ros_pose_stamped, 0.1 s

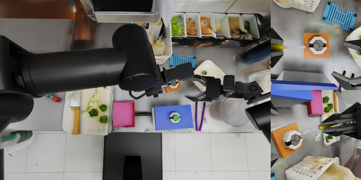R 384 -244 131, 15 82 -55, 99 -17 1, 70. L 383 -95 162, 5 -26 -96, -97 -23 1, 16. Camera 293 -6 707, 14 -1 -99, 0 -100 1
right_pose: {position: {x: 0.3844, y: -0.2436, z: 0.1312}, orientation: {x: -0.672, y: -0.569, z: -0.366, w: 0.303}}
right_gripper: {position: 0.0703}
left_pose: {position: {x: 0.3825, y: -0.0952, z: 0.1620}, orientation: {x: 0.778, y: -0.613, z: 0.103, w: 0.089}}
left_gripper: {position: 0.0160}

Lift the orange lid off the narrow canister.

right_pose: {position: {x: 0.3940, y: -0.2392, z: 0.1287}, orientation: {x: -0.649, y: -0.590, z: -0.365, w: 0.312}}
right_gripper: {position: 0.0718}
left_pose: {position: {x: 0.3823, y: -0.0952, z: 0.1620}, orientation: {x: 0.778, y: -0.613, z: 0.103, w: 0.089}}
left_gripper: {position: 0.0000}
